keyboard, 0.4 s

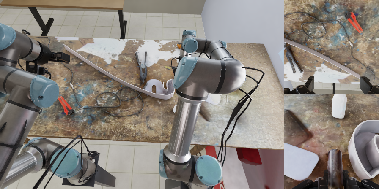R 260 953 657, -5 86 -50, -99 3 14, 30. L -359 573 500, 4 87 49, -100 3 4, 88. Camera 993, 0 86 50, 100 0 0

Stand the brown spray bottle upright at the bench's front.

R> d1 r21 s5 k1 e11 l11 x30
